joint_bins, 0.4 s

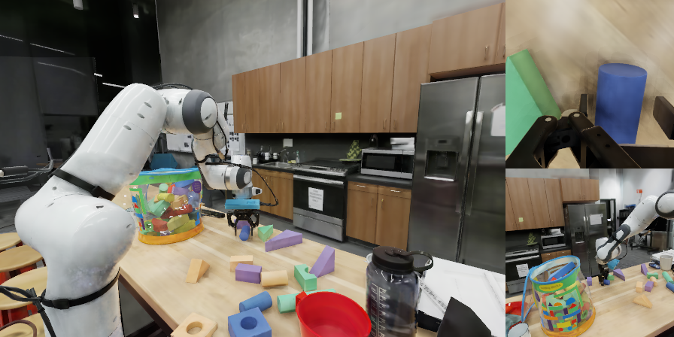R joints -1 36 9 -101 -8 137 -13, 655 89 15, 0 0 -100, -44 90 0, 66. Camera -178 -470 452, 85 51 -15, 51 -86 -3

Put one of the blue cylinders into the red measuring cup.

128 128 128 128 128 128 128 74
